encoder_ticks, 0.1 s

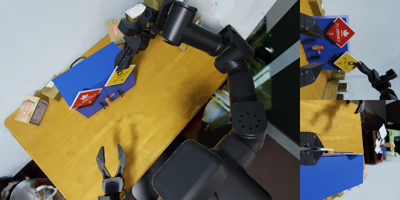R joints -65 -55 38 -105 -31 55 77, 510 -149 329, 10 70 -71, 99 -14 0, 5. L joints 49 48 -2 -141 24 -13 -1, 318 102 225, 79 -61 0, -61 -79 0, 60. Camera 163 26 1028, 21 -22 -95, -73 -69 0
1312,1427,2483,855,1698,2675,2919,5,2611,2593,2027,447,2319,1900,2038,60

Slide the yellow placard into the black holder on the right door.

1313,1436,2491,886,1709,2652,2923,0,2611,2593,2027,447,2319,1900,2038,60
